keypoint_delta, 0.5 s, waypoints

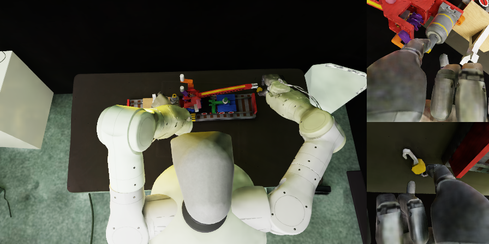R 371 1259 600, -14 98 11, -40 5 -92, 34, tips -34 -74 201, -29 -114 200, -15 -76 99, 4 -80 92, 22 -87 79. L -68 1097 468, 29 86 42, -91 12 39, 28, tips -34 86 194, -32 121 194, -12 79 97, 5 80 91, 24 86 80. Camera 1301, -1 95 32, 100 1 0

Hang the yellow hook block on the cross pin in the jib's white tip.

R495512504504499507499501499t500500500i500500500m500500500r500500500 L500500500496500502504499498t500500500i500499500m500500500
